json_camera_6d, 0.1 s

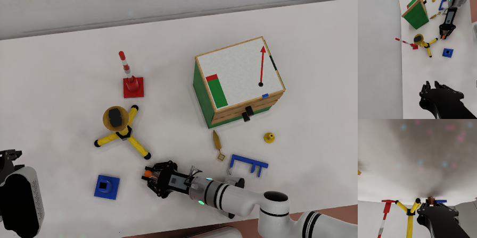R -75 138 911, -82 -13 56, -32 91 -25, 18. L -313 83 705, -4 -29 96, 7 95 29, 22. Camera 935, 0 -26 -97
{"right": {"position": [-0.075, 0.138, 0.911], "rotation": [0.478, 0.382, 0.791, -0.319, 0.914, -0.249], "gripper": 0.018}, "left": {"position": [-0.313, 0.083, 0.705], "rotation": [0.996, -0.084, 0.020, 0.074, 0.954, 0.290], "gripper": 0.022}}

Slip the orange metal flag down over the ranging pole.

{"right": {"position": [-0.075, 0.137, 0.906], "rotation": [0.477, 0.384, 0.791, -0.321, 0.914, -0.250], "gripper": 0.000}, "left": {"position": [-0.313, 0.083, 0.705], "rotation": [0.996, -0.085, 0.021, 0.075, 0.954, 0.290], "gripper": 0.022}}
